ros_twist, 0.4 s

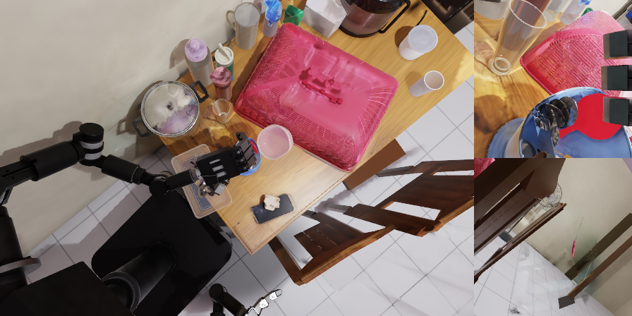R 342 -470 185, 93 -1 -35, 2 100 1, 114, tips -112 -40 144, -162 -174 130, -136 -195 131, -110 -214 123. L 593 36 206, 35 30 -89, 90 15 40, 63, tips -111 58 136, -122 130 135, -98 150 135, -74 168 128. Camera 507 -60 1286, 8 8 -99, 69 -72 0

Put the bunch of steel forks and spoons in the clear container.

right_twist: {linear: {x: 0.000, y: 0.000, z: 0.000}, angular: {x: 0.00, y: 0.00, z: 0.00}}
right_gripper: {position: 0.114}
right_thumb: {thumb_x: 0.000, thumb_y: 0.000, thumb_z: 0.000}
right_index: {index_x: 0.000, index_y: 0.000, index_z: 0.000}
right_middle: {middle_x: 0.000, middle_y: 0.000, middle_z: 0.000}
right_ring: {ring_x: 0.000, ring_y: 0.000, ring_z: 0.000}
left_twist: {linear: {x: 0.035, y: 0.028, z: -0.025}, angular: {x: 0.08, y: -0.11, z: -0.06}}
left_gripper: {position: 0.063}
left_thumb: {thumb_x: 0.000, thumb_y: 0.000, thumb_z: 0.000}
left_index: {index_x: 0.000, index_y: 0.000, index_z: 0.000}
left_middle: {middle_x: 0.000, middle_y: 0.000, middle_z: 0.000}
left_ring: {ring_x: 0.000, ring_y: 0.000, ring_z: 0.000}
